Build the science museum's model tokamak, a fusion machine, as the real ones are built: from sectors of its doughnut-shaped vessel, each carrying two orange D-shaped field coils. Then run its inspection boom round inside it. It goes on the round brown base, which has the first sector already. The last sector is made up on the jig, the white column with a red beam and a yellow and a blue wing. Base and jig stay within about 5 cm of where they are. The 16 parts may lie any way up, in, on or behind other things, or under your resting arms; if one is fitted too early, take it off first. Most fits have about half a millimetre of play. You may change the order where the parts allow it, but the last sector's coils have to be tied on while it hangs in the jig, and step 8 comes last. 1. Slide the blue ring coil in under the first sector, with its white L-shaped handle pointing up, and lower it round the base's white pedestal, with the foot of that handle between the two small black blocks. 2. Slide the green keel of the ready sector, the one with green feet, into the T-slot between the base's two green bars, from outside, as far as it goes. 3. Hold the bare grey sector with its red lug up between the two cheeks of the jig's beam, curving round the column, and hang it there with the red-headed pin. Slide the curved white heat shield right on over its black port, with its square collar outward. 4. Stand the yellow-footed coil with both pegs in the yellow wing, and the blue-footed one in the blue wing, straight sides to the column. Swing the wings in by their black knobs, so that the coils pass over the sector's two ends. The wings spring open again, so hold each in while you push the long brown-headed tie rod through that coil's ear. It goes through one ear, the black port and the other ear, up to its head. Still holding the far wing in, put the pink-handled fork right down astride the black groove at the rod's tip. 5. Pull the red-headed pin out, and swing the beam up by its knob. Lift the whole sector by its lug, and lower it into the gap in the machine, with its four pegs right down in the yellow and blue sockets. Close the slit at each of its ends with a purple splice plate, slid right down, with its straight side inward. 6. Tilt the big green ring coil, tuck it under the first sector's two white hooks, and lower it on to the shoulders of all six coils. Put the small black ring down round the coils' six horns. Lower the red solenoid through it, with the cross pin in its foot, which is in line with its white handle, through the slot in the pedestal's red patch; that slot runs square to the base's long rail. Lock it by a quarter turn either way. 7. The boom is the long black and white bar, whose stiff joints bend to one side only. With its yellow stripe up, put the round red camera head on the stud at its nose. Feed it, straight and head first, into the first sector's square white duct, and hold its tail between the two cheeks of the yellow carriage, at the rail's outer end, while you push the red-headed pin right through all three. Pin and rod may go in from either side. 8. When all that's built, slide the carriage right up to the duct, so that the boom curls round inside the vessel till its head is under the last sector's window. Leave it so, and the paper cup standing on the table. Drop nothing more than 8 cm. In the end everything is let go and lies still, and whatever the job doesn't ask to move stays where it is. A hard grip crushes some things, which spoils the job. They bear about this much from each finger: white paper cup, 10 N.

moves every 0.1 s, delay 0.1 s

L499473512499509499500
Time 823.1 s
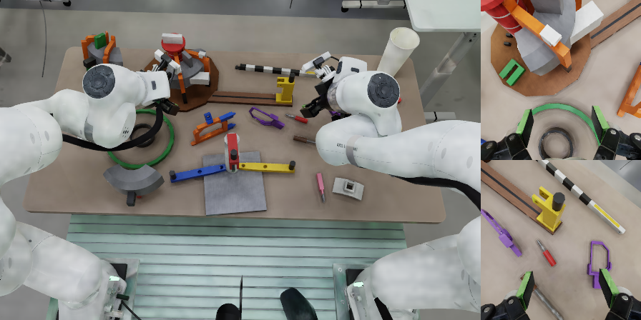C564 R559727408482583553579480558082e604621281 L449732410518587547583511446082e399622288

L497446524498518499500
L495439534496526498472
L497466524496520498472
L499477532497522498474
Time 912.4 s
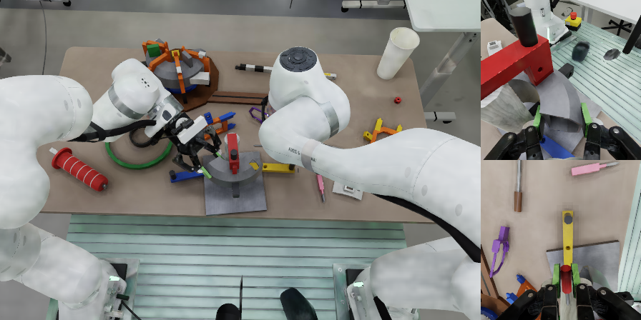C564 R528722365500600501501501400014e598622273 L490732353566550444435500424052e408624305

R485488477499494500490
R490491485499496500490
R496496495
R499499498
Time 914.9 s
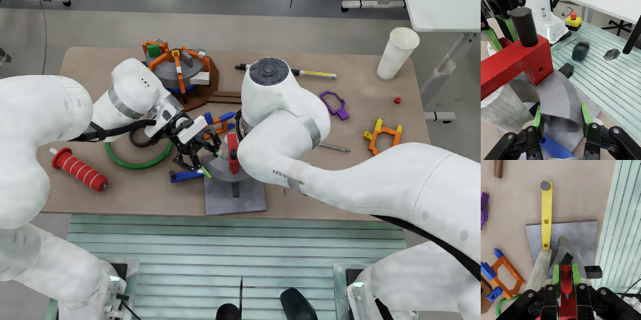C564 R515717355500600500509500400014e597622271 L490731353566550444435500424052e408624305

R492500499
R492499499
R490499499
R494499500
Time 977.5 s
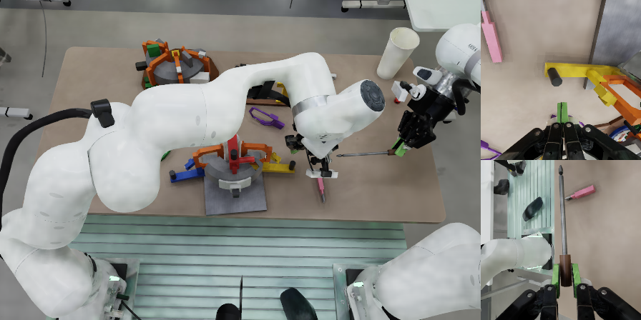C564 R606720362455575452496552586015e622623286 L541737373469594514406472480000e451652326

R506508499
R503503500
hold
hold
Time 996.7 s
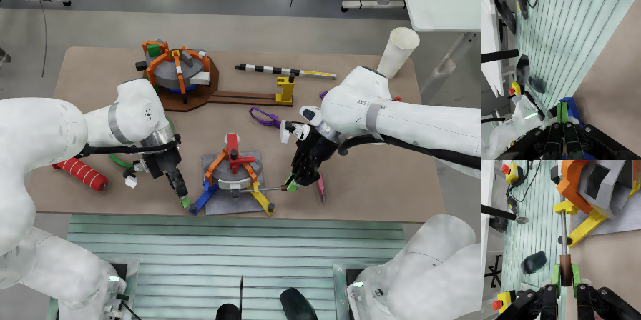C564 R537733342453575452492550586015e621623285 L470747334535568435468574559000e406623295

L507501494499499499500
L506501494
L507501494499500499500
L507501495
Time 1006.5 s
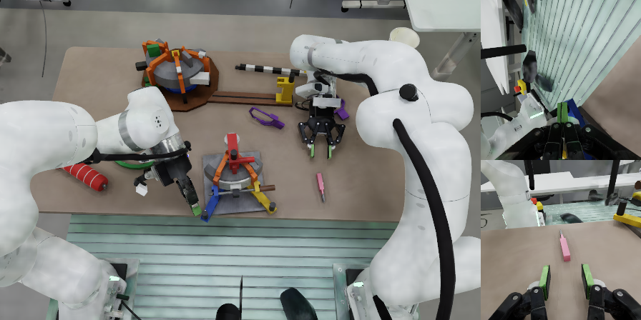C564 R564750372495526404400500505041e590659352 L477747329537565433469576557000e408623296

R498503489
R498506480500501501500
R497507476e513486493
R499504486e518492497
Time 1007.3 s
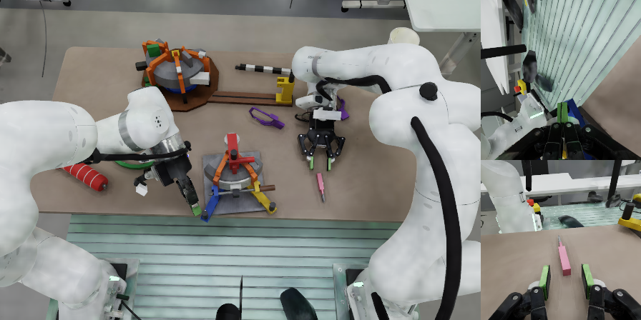C564 R563752362494526404400499506041e595654349 L477747329537565433469576557000e408623296

R500502493e521499502
R502502496
R502502496
R498503494
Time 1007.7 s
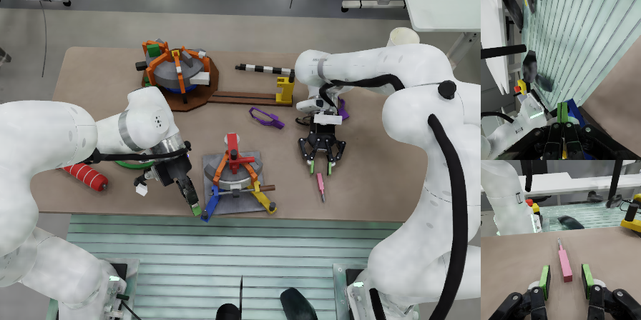C564 R563753360493526404400499507041e600653349 L477747329537565433469576557000e408623296

R499503492e513500501
R501502495e515500501
hold
R501501501500500501460
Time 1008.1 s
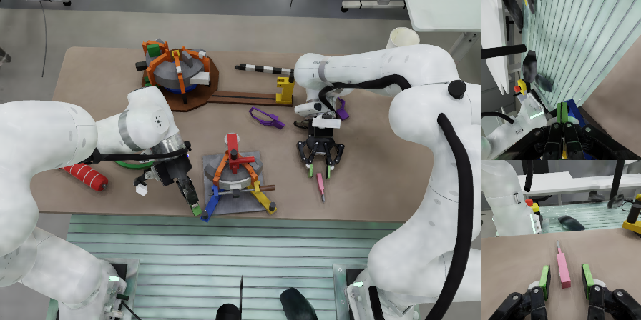C564 R562753358493526404400499507041e603653349 L477747329537565433469576557000e408623296

R499501499500499500460
R500501500500499500461
R501500501500500500469
R500500500500500500478
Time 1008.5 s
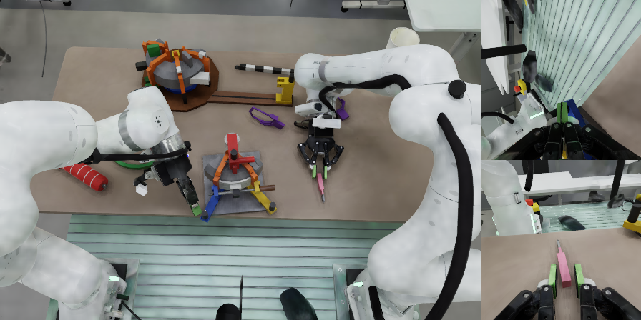C564 R562754358494526404400499506018e603653349 L477747329537565433469576557000e408623296

R500500500500500500486
R500500500500500500488
R500500500500500500488
R500500500500500500488
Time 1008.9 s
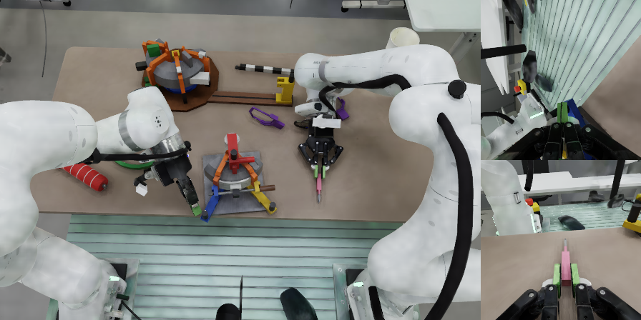C564 R562754358494526404400499506012e603653349 L477747329537565433469576557000e408623296

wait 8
R500492500
R500483500
R498470499
R497463498501499499490e511483485
R488453495507495492490e503472473
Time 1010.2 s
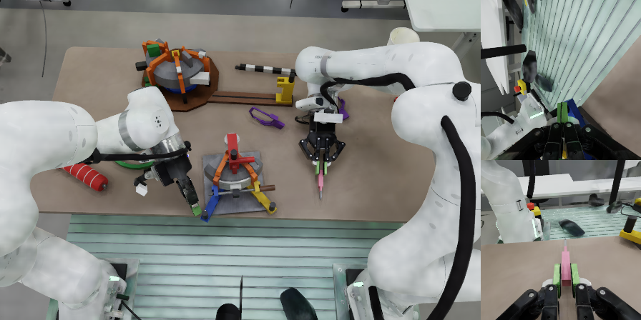C564 R562746358494526404400499505012e602648345 L477747329537565433469576557000e408623296

R480446493513493487490
R467441487521489483490
R459444483525487481490
R454455484530487483490
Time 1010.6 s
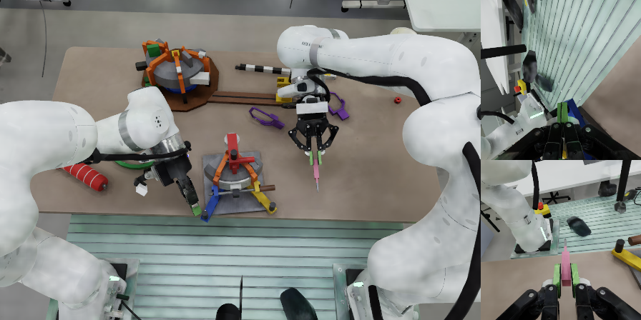C564 R552723355513546412402519496012e598635329 L477747329537565433469576557000e408623296

R450461485534487486490
R446469484538488491490
R442473482539488495490
R440484483539490503490
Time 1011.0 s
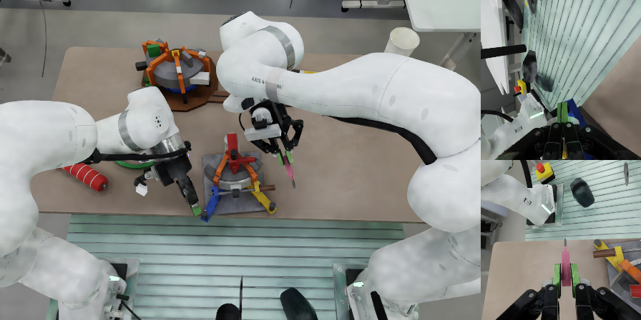C564 R530707348537579451408539493012e589626305 L477747329537565433469576557000e408623296

R438490483539490508490
R437501482536490517490
R436508480533489522490
R449518487524491524490
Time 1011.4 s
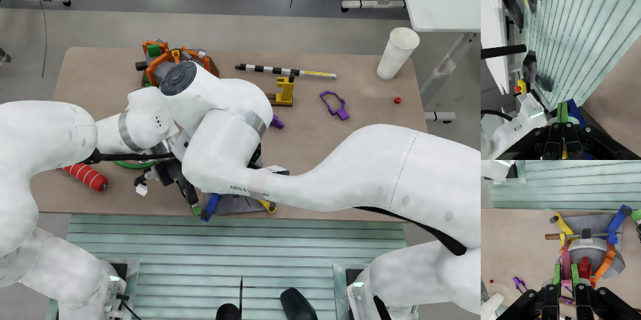C564 R502703340525597505403525497012e589623281 L477747329537565433469576557000e408623296

R461523489517492522490
R476521495507496514490e509501488
R485516497503498506490e502499505
R494507499
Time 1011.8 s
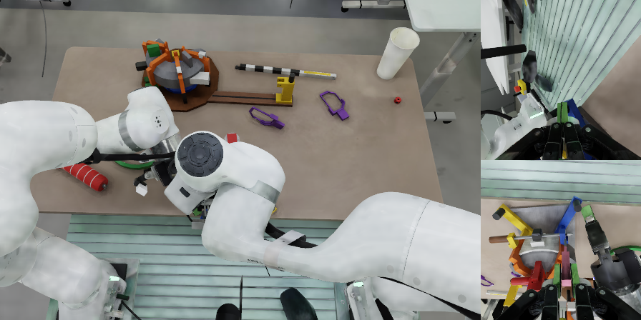C564 R488710335499597526400501491012e594624265 L477747329537565433469576557000e408623296

R497501502
hold
hold
hold
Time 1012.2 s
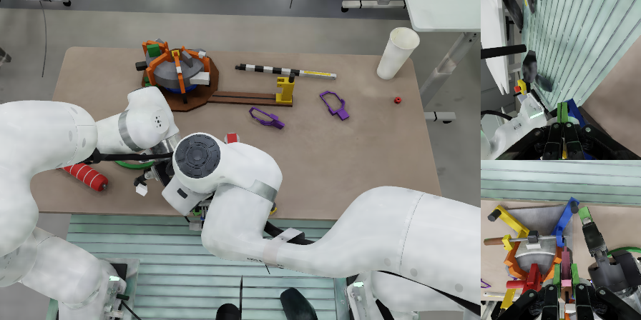C564 R487711335498597526400500491012e594623268 L477747329537565433469576557000e408623296

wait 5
R499500500500500499490
R498500499500500497490
R497500499500500496490
R496500500500500495490
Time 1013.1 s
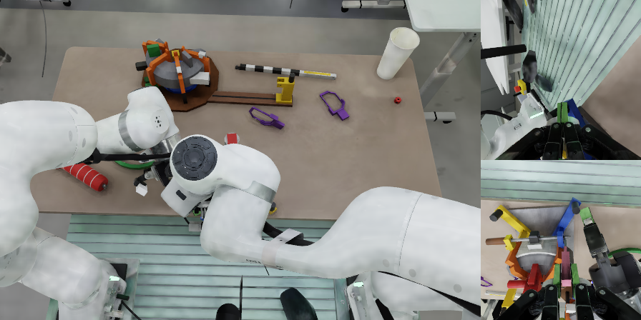C564 R487712335500596526400503491012e593623268 L477747329537565433469576557000e408623296

R498501501501500495490
R498500500501500496490
R497500500500500496490
R498500500500500496490
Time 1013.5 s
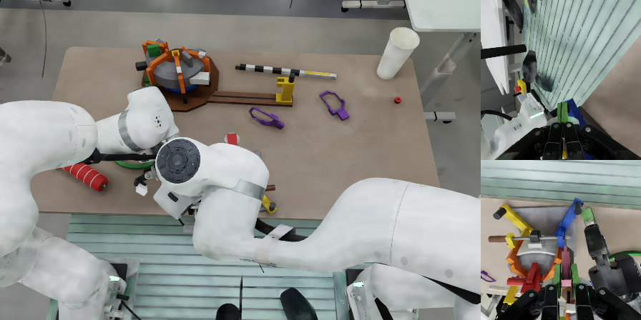C564 R486712335506596527401509490012e590623273 L477747329537565433469576557000e408623296

R497501500500500496490
R498502500501500496490
R499505500
R499507501
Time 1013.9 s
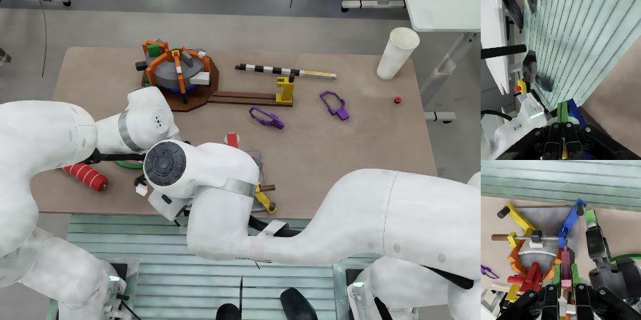C564 R485713334511595528401514491012e588623277 L477747329537565433469576557000e408623296

R501505502
R502504500
R503503501
R503504501
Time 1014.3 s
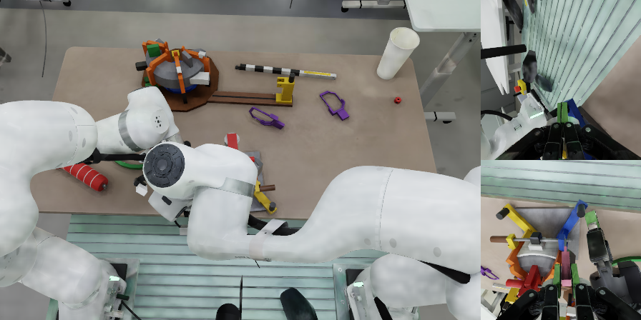C564 R485714335511595528401514491012e588623278 L477747329537565433469576557000e408623296

R502505501
R502505501500500501490
R503504501
R503504501499500502490
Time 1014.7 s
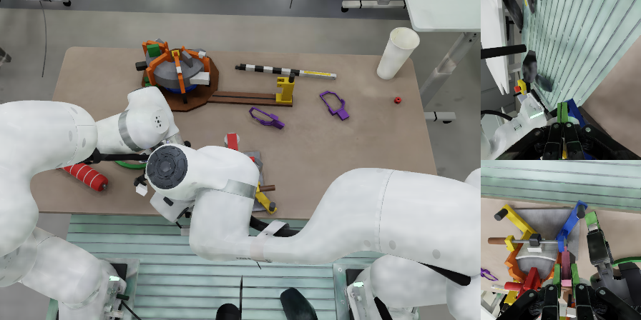C564 R486716335510595528401513491012e588623277 L477747329537565433469576557000e408623296

R502504501
R502503501499500501490
R502503500500500501490
R503503500500500502490
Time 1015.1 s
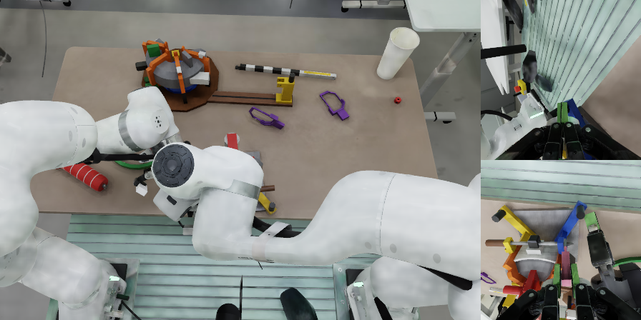C564 R486717335508596527401511491012e589623276 L477747329537565433469576557000e408623296

R503503500
R502502500500500502490
R502502500500500502490
R502503500500499502490
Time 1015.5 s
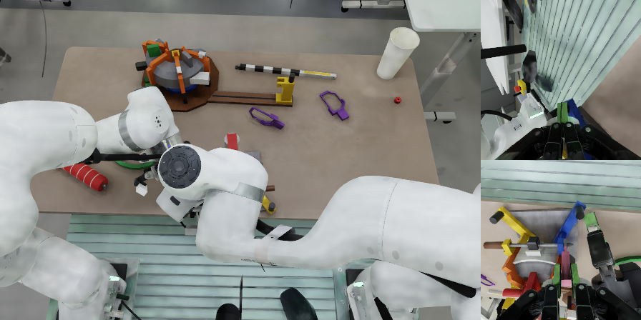C564 R486718335506596527401508491012e590623274 L477747329537565433469576557000e408623296

R502503500500499502490
R502502500499500502490
R502502500499500502490
R502502500500500502490
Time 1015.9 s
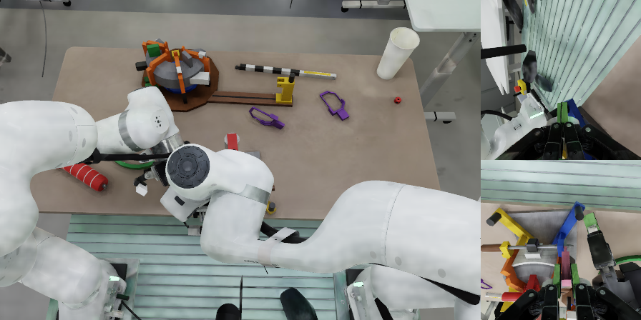C564 R487718335503596527401505491012e591623271 L477747329537565433469576557000e408623296

R502503500500500502490
R502503500500499502490
R502503500499499502490
R502504500499500502490
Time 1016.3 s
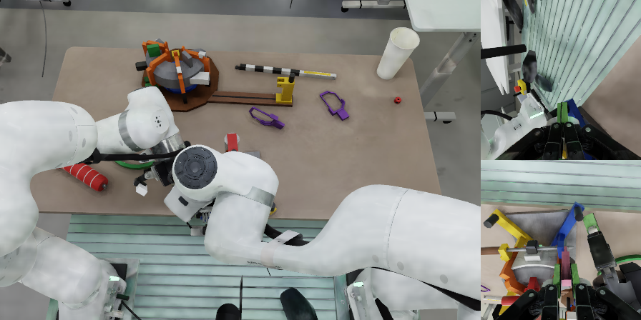C564 R487720335500596527400503491012e592623270 L477747329537565433469576557000e408623296

R501504500500500502490
R501503500
R501502500
R501502500
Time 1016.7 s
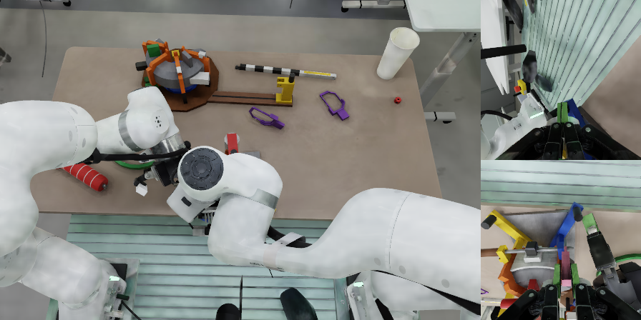C564 R487720335498596527400500491012e593623269 L477747329537565433469576557000e408623296

R501502500
R501502500
R501502500
R501502500
R501502500
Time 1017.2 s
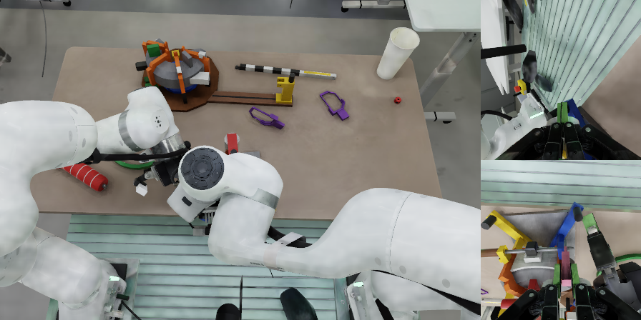C564 R488720335498596527400500491012e593623269 L477747329537565433469576557000e408623296

R501503500
R501504500
R501504500
R501504500
R501504500
R501504500
R501504500
R501504500
R501504500
R501504500
R500502500499500500526
R500500500500500500526
R500500500500500500526
R499497500500500500518
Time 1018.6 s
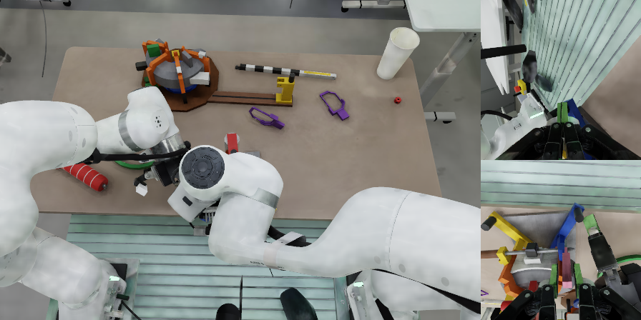C564 R488721335498596527400500491023e593623269 L477747329537565433469576557000e408623296

R499498499500500500510
R499498499
R499498499
hold
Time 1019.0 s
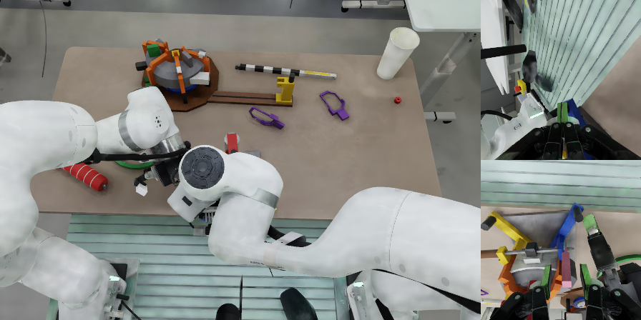C564 R488720335498596527400500491038e593623269 L477747329537565433469576557000e407623296

hold
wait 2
R500489498 L497493501
R500479495 L494486503
R503466494500505501500 L488479507504510498500
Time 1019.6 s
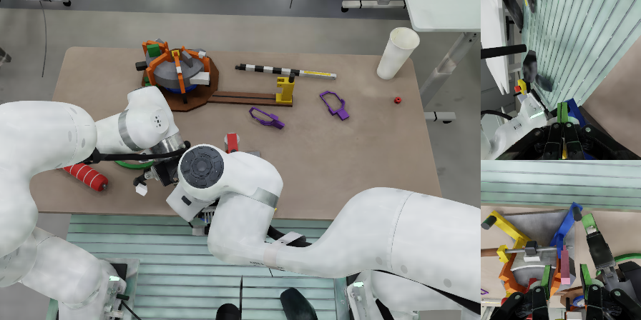C564 R487718335498596527400500491038e593623268 L477746329537564433469576557000e407623296

R507463495499510501500 L482478511508519495500
R514468507496524503500 L477478517512528493514
R519475516494537504500 L473479519515533491509
R522479524493540505500e497498510 L471478520516535492518
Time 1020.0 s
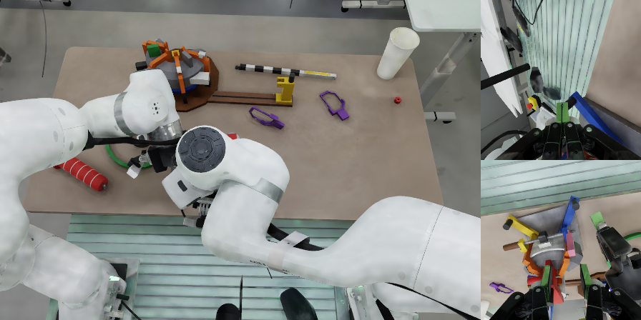C564 R491704335501597524402496518038e596624263 L470737333523571434497569573007e405623291

R521478521494540505500e499497511 L472477519516535492509
R521481519494540505500 L471478520516535491520
R521484520494540505500 L471478521516535491511
R520491521494539505500 L470479520516534491518
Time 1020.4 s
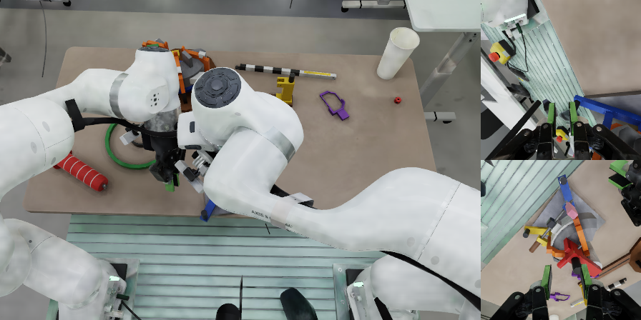C564 R501696344504599513430494571038e595624266 L460728341502585447545547576026e401623283

R520496521494539505500 L471479520516534491508
R517509517495534504500 L471479520516534491508
R514517514496528504500e501499506 L471479520516534492500
R509522508497518503500e503498505 L473480520516534491500
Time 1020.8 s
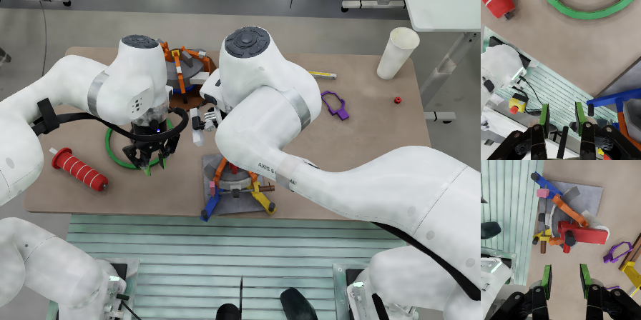C564 R509696352502600503477498597038e593623267 L450719349493595470584522550040e394625270

R504519506498511502500 L473481520516534491500
R501510503499505501500 L476484516513528492500
R499503502 L479487513511523494500
L486492510507516496500
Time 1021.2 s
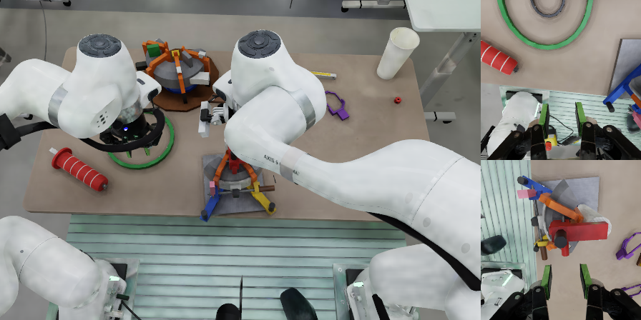C564 R511702354500600500491500600038e594623269 L441711356498600493599503510040e383631257

L490496507505510498500
L494499503502504500500
L496500503
L496500501
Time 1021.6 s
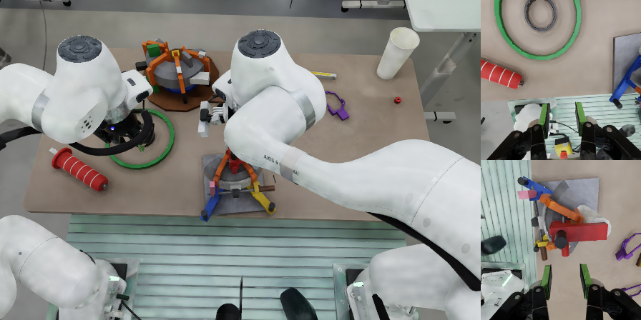C564 R511702354500600500491500600038e594623269 L439709358501600500600499498040e379633254

L496500501
L496500501
L496500502
L497500501
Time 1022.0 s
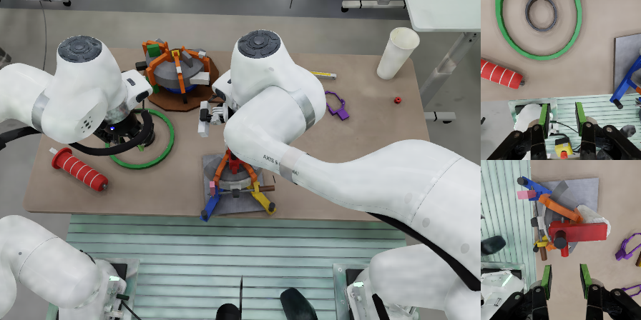C564 R511702354500600500491500600038e594623269 L438709359500600500600500498040e379633254

hold
hold
hold
R501512500
R501522499500499500500
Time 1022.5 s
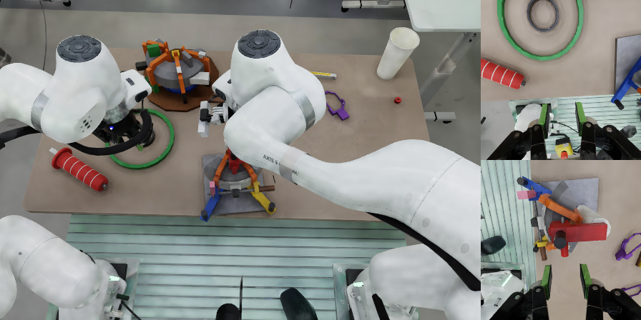C564 R511702354500600500491500600038e594623269 L438709359500600500600500498040e379633254

R501526500
R499514500
R499509501
R499510500
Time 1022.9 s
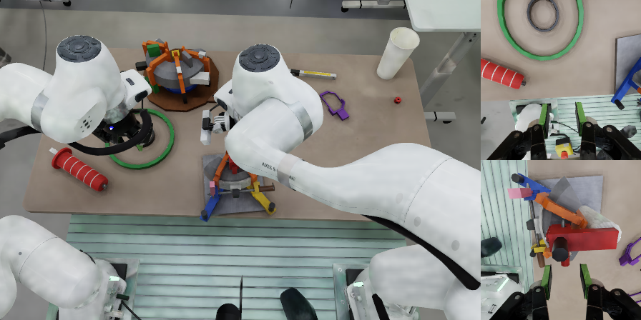C564 R511710354500600500490500600038e593623269 L438709359500600500600500498040e379633254

R499513500
R499510500
R499508500
R499505500
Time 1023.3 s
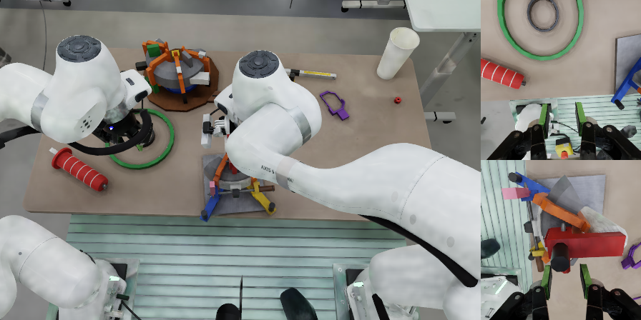C564 R511714354500600500490500600038e593623270 L438709359500600500600500498040e379633254

R499506500
R499506500
R499508500
R499506500
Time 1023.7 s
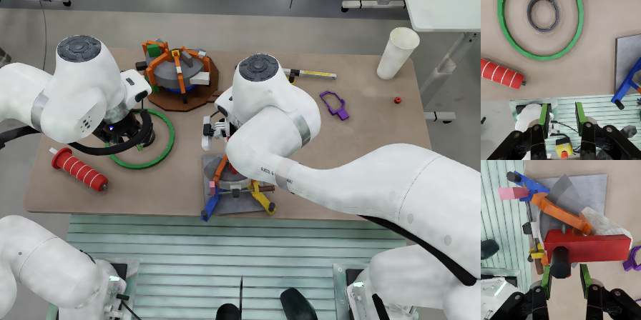C564 R511716354499600500490500600038e593623271 L438709359500600500600500498040e380633254

R499502501
hold
R499500500500500500462
R499500500500500500462
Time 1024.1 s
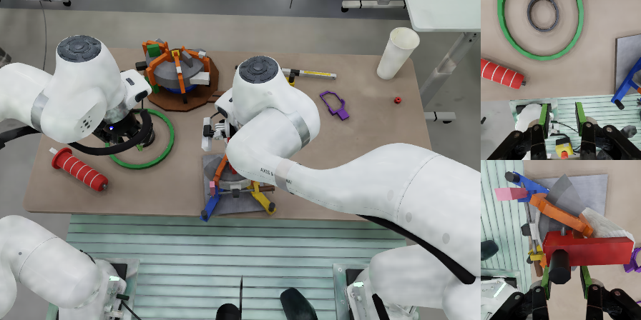C564 R511717354499600500490500600036e593623271 L438709359500600500600500498040e380633254

R499500500500500500465
R500500500500500500473
R500500500500500500482
R500500500500500500486
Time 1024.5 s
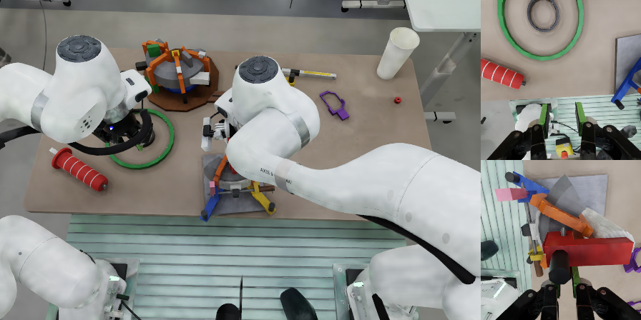C564 R511717354499600500490500600014e593623271 L438709359500600500600500498040e380633254

R500500500500500500486
R500500500500500500486
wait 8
R508500501
R516500501
R523500502
R525500502
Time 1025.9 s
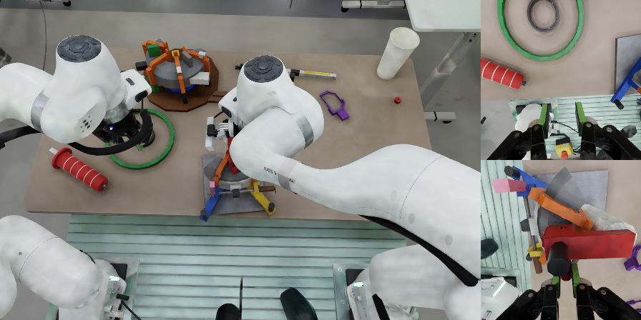C564 R514717355499600500490500600014e594623270 L438709359500600500600500498040e380633254

R528500510500506500490
R533500518500512500490
R534517532500521500490
R534533540500527500490
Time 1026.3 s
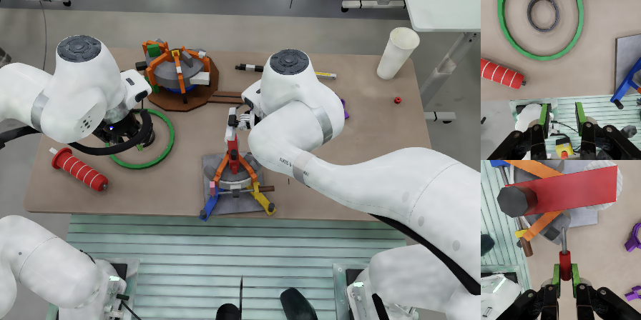C564 R526718361499600500504500600014e595623268 L438709359500600500600500498040e380633254

R531549543500527499490
R527552541500525499490e497495550
R519546530501519499490e501498545
R516542523501515500490
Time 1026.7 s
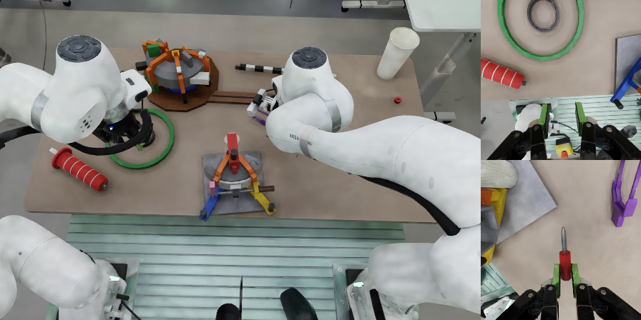C564 R539737377500600500541500591014e592622282 L438709359500600500600500498040e380633254

R510527513501509500490
R507518509500505500490
R502507503
hold
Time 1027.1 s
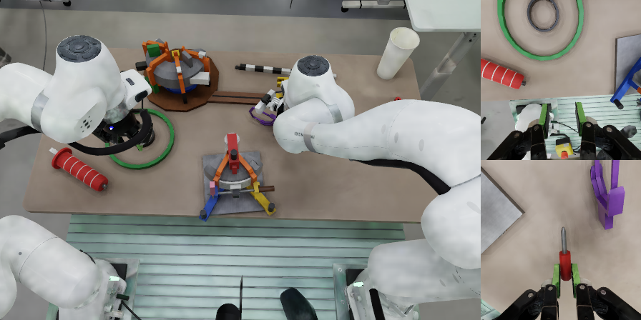C564 R542748382500600500552500586014e593622293 L438709359500600500600500498040e380633254

R500498500
hold
hold
hold
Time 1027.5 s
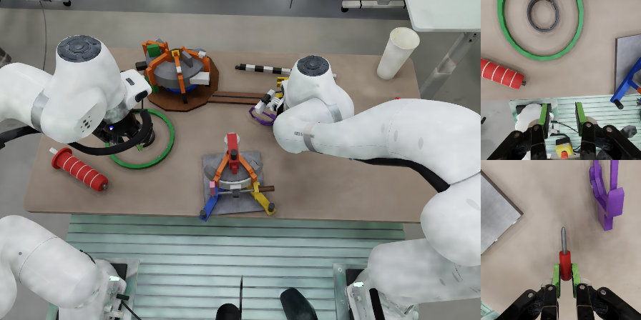C564 R542748382500600500552500585014e593622294 L438709359500600500600500498040e380633254

hold
R500507500
R500512500
R499515501
